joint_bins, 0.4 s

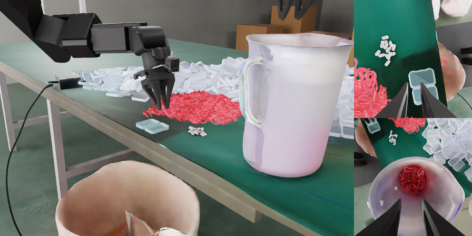R joints -105 59 109 -84 -92 47 68, 451 -318 299, 9 24 -97, 94 -34 0, 32. L joints 44 -17 -64 86 48 -41 -73, 366 -29 65, -4 -36 -93, -99 15 -2, 19. Camera -161 -726 337, 60 73 -33, 77 -63 1

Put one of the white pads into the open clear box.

128 128 128 128 128 128 128 86 151 144 107 94 131 115 137 51
